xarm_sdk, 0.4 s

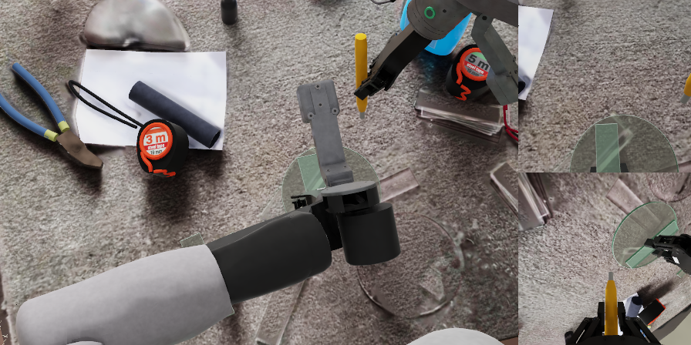R 428 -240 115, 5 46 -89, -54 76 36, 15. L 348 -132 19, 37 -10 -93, -26 -96 0, 29. Camera 126 80 1050, 27 -14 -95, -47 -88 0
right.set_servo_cartesian([427.5, -239.9, 115.1, 157.7, 16.4, -151.4])
right.set_gripper_position(177)
left.set_servo_cartesian([347.8, -131.6, 19.2, -179.9, -22.3, -15.3])
left.set_gripper_position(350)

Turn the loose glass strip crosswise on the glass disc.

right.set_servo_cartesian([427.6, -239.1, 115.3, 157.6, 16.5, -151.4])
right.set_gripper_position(0)
left.set_servo_cartesian([346.7, -131.1, 19.3, -180.0, -22.0, -15.6])
left.set_gripper_position(179)
